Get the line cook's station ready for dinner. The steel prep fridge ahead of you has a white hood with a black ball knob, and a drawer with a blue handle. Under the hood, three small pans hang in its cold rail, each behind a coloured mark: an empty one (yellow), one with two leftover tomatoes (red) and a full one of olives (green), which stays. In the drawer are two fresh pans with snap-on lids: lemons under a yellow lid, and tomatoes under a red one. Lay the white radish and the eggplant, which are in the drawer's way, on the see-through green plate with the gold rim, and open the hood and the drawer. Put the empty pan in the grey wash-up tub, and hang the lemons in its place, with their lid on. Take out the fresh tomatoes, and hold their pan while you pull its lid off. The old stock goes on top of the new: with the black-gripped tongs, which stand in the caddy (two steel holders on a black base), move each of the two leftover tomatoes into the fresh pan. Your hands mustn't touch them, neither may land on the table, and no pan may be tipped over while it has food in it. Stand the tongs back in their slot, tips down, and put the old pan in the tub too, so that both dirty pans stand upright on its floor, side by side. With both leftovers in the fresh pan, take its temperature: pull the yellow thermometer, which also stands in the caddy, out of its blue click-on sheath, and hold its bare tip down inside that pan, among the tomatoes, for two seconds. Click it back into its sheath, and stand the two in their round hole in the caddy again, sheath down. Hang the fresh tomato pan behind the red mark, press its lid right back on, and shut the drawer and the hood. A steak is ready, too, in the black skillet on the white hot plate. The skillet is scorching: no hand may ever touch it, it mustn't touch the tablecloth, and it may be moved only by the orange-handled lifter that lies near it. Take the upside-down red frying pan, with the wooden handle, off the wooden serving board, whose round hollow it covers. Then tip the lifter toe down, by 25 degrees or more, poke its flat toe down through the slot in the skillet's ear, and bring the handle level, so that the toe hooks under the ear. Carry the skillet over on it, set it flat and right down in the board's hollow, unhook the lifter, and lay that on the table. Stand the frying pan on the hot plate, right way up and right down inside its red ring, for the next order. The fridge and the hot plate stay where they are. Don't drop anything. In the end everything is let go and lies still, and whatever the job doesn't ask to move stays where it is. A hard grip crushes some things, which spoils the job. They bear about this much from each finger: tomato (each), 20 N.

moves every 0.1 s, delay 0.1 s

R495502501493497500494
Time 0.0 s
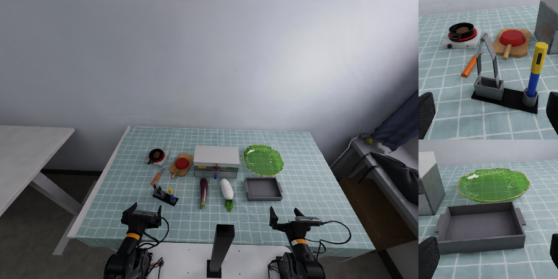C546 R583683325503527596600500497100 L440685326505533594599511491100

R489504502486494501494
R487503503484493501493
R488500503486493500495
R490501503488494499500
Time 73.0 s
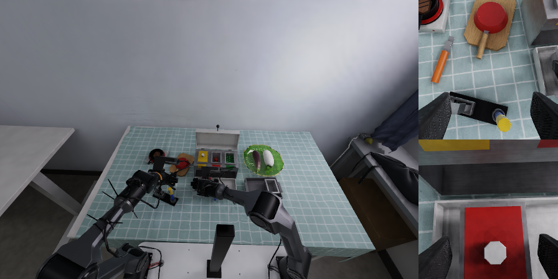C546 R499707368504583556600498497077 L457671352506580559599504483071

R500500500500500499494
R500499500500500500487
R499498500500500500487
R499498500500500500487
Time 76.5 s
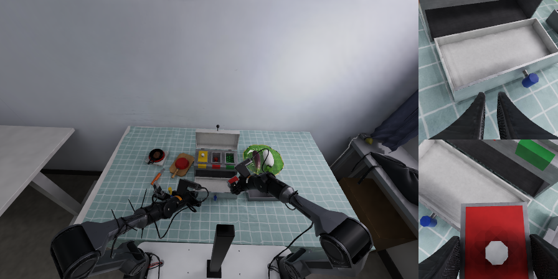C546 R537686352470586542579498561060 L491694341544566560587484454011

R503495502504498503500 L514530499501497510500
R500494504504500503500 L512526500501497509500
R500494505503501503500 L513526501502495511500
R500495504503502503500 L516527501502493512500
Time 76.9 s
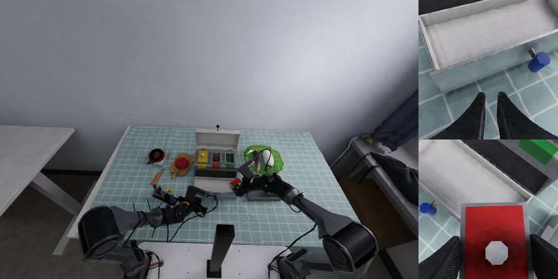C546 R538686351468585541576498564060 L496705339535571560589495455011

R500495504503502502500 L513523501502493511500
R499496503503502502500 L506511512502494506500
R499497502 L501501522502496502500
L500496525502498500500
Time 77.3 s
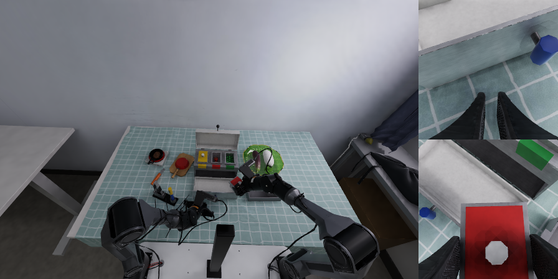C546 R538685352467583544577497563060 L499711340525574563591504459011

L500496523
L501497517
L502498514
L502497525
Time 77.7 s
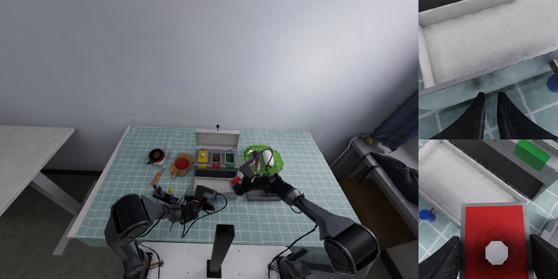C546 R538685352467583545578498562060 L499711346524573564592505461011

L502496536501500499500
L501495531
L501494534
L500494539
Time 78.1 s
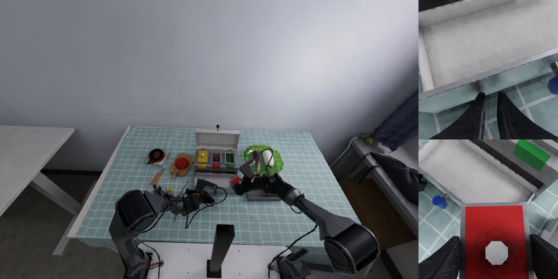C546 R538685352467583545578498562060 L499711355524574563592504461011

L501495532
L500494532
L499494532
L500494531
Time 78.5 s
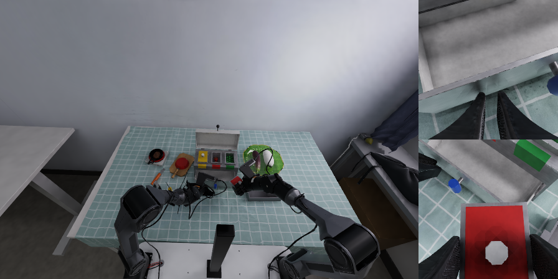C546 R538685352467583545578498562060 L500711365524574563592504460011

L500494528
L500494524502499499500
L500494521
L500494518
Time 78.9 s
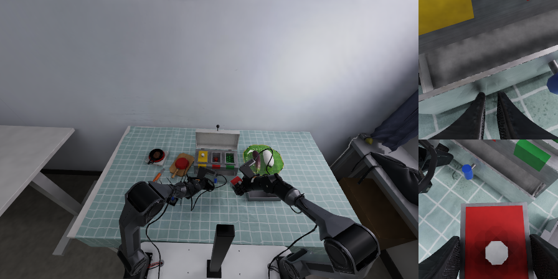C546 R538685352467583545578498562060 L500711372524573564591506459011

L499494513
L499494512
L499494513
L499494514
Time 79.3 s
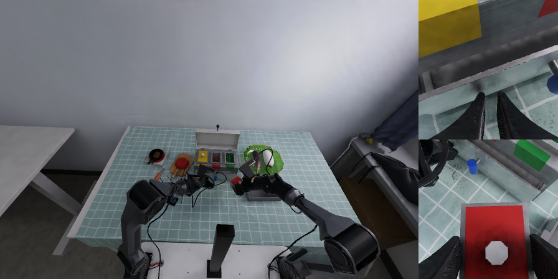C546 R538685352467583545578498562060 L500711375524573564591506459011

L499494512
L499494511
L499494510
L499494509
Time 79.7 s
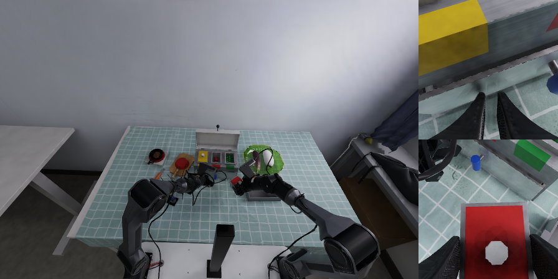C546 R538685352467583545578498562060 L500711377524573564591506459011

L499494507
L499494506
L499494506
L499494506
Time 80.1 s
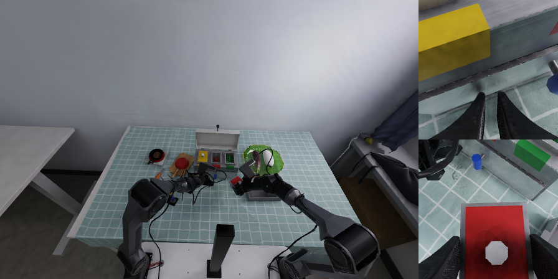C546 R538685352467583545578498562060 L500711377524573564591505459011

L499494506
L499494506
L499494506
L499494506
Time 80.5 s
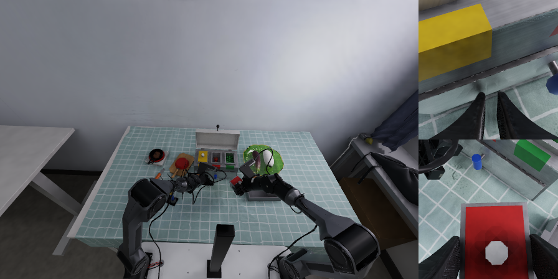C546 R538685352467583545578498562060 L500711377525574563591504460011

L499494491
L500493476
L499494464
L501495456500501500500
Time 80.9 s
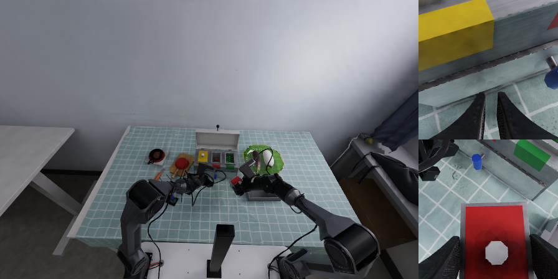C546 R538685352467583545578498562060 L500710372524573564592504461011

L501496454
L500496456
L502491461505506498540
L504485467509511494540
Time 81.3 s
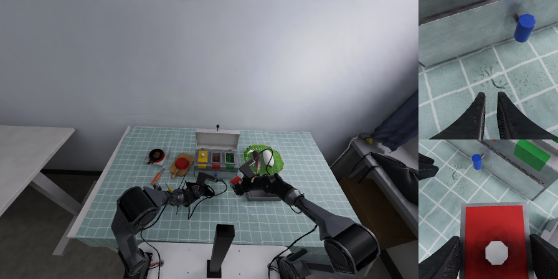C546 R538685352467583545578498562060 L500709358526573564591504459026

R492511500 L507481470512515491540
R483522500 L511480470514517490540
R477530501 L512482468514518490540
R476536501 L513484467514519489524
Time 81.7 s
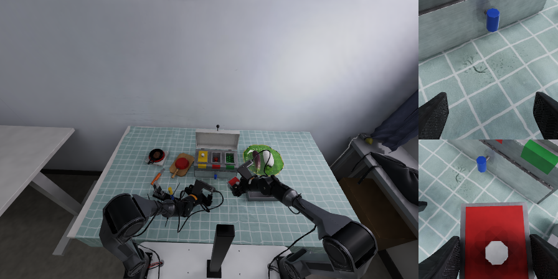C546 R534689352466582546578498563060 L501704349542561566583503444092

R476536502499499499500 L513487466514519488508
R476535502 L514489464514519488500
R485524502 L511491474510514491500
R493517501 L510495474509514492500
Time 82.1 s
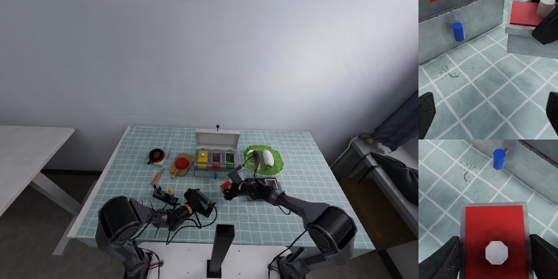C546 R526699353466583545577498563060 L503701340561546565572503430099

R499512501 L509500472509514492500
R501510500 L507502473507512493500
R501515500 L509502484504508495500
R501518500 L510502493502505497500
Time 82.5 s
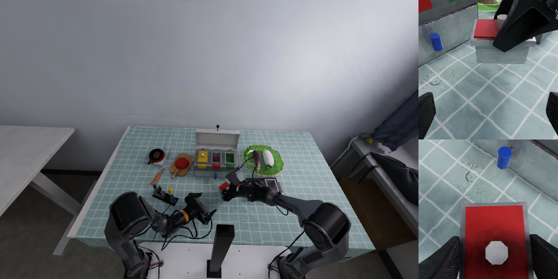C546 R526701353466582545578497563060 L505701335570537561564505423099

R501519500 L510503498500503498500
R501516500 L509501498
R501514500 L507499497
R501514500 L505499495
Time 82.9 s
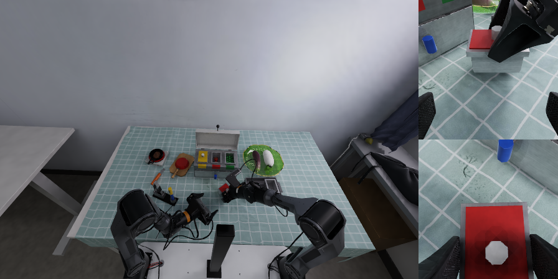C546 R526705353466582545577497563060 L507702336571536561563505423099

R501514499 L504499495
R501512499 L503499494
R501511499 L503499494
R501511499 L503499495
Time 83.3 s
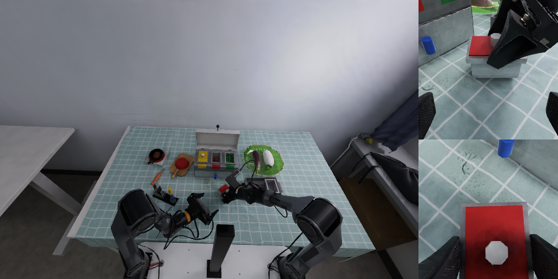C546 R526707353466582545577497563060 L507702336572536560563504422099

R501510499 L501501496
R501509499 L500502497
R501507499 L499502498
R502507499 L499501499
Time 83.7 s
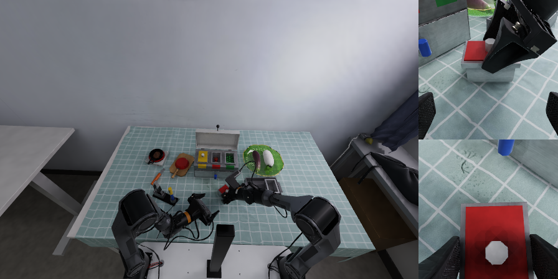C546 R526708353466582546577497563060 L508702335572535559562504422100

R502507499
R501507499
R501505499
R501503499
